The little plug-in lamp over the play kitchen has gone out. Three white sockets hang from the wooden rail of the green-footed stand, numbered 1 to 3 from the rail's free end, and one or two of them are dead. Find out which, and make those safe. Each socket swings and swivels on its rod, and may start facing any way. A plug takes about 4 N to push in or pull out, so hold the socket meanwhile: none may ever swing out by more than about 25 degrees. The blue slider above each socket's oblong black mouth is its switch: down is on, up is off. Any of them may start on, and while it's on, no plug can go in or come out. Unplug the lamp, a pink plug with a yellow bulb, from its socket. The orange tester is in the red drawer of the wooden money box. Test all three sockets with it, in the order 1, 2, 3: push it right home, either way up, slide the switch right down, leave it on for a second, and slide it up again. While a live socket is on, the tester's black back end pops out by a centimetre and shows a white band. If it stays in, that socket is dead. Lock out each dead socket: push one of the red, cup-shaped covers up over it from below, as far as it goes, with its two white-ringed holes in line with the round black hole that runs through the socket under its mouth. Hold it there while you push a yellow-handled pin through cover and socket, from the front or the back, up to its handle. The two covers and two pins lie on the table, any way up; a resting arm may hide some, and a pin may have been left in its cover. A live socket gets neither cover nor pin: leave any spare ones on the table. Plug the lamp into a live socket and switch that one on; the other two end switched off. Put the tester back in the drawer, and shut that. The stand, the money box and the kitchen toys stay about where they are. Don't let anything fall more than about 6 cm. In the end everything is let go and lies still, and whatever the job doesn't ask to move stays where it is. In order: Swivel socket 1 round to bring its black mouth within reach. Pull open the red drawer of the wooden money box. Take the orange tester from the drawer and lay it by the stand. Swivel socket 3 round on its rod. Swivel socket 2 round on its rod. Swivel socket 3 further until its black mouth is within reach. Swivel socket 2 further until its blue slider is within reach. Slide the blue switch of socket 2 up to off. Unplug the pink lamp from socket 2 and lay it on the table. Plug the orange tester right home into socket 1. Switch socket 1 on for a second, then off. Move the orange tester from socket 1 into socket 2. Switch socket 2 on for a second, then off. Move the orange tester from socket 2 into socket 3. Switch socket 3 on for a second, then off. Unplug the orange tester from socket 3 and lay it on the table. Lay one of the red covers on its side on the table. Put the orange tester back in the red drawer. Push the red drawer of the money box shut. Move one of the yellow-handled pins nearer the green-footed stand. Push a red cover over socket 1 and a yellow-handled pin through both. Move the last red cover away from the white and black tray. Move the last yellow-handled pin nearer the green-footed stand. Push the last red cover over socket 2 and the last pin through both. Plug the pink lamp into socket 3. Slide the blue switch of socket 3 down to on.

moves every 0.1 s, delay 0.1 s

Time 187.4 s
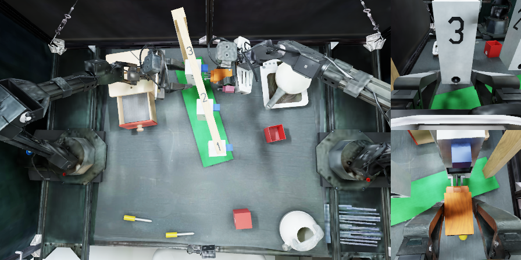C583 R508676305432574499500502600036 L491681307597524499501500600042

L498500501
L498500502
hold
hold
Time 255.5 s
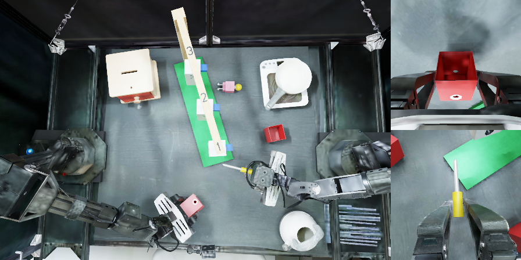C583 R531690235434573516523499597014 L489706204540591504565474429049

R516490521499490500490 L506491509484487494490
R515489522498491500490 L507491511482485494490
R514490520497494500490 L508490512482485493490
R510494512496497500490 L506492508488490495490
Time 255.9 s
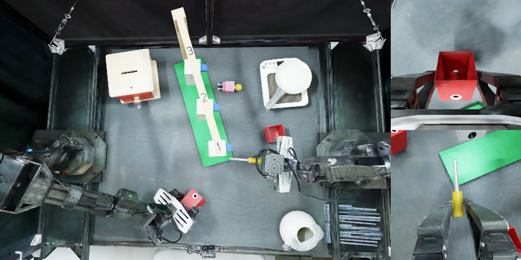C583 R537685243432573506505496600014 L490705208546588493574457449049

R509493512495497501490 L505492508489490495490
R510492514496494500490 L506492510486488494490
R503490519496495500490 L508491513484485492490
R493489519495496500490 L509491516483484492490
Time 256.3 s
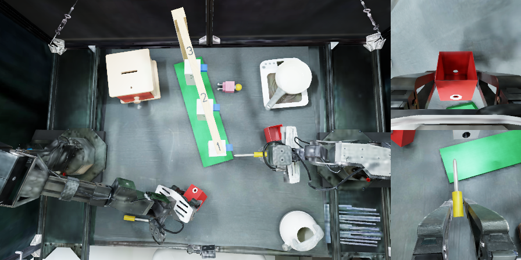C583 R541683248433574499495497600014 L492704211553584487578446467049

R490490510495498501490 L508492516484484492490
R493494504496500501490 L508491515484484492490
R496497501 L508491515484485492490
R496497501 L509491516484486492490
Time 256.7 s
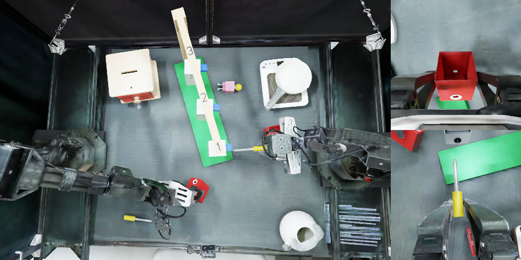C583 R539681250432573494493501600014 L494703216561578484578438491049

R496497501 L510491517484485492490
R496498501 L509491517483484492490
R498498501 L509491518483484492490
R499499501 L510491519483485492490
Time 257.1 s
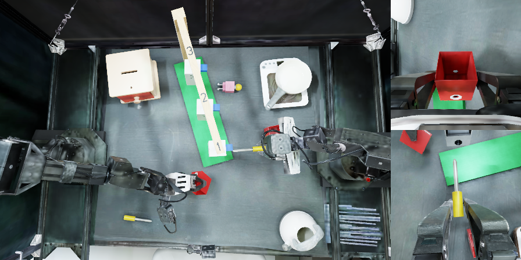C583 R538680250432573494493502600014 L496701223571568482571432520049

L510492520483485492490
L510493520483486492490
L510495520484486492490
L510496521484485492490
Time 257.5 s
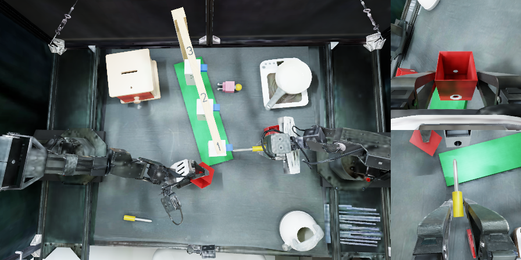C583 R538680250432573494493502600014 L499699229579559482560433544049

L511498521484485492490
L511500522484485491490
L512500524485485490490
L513500524485484490490
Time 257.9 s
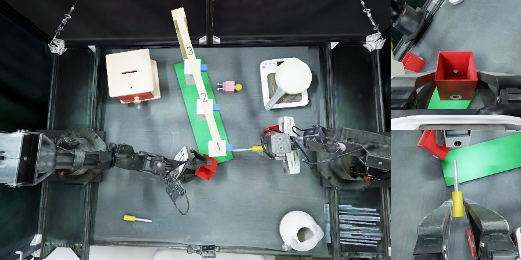C583 R538680250432573494493502600014 L503698236587548487544438565049

L514500524485485490490
L515500525485485489490
L517498525486485487490
L519495524487486486490
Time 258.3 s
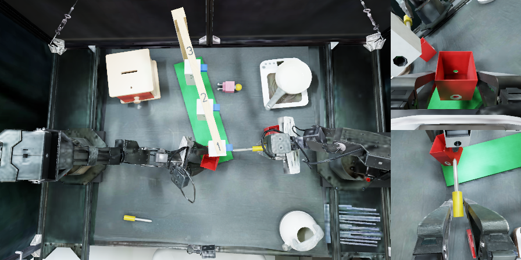C583 R538680250432573494493502600014 L508700245594535497521449584049

L515494516492490490490
L513494515493492491490
L513494513493493491490
L513494514494493491490
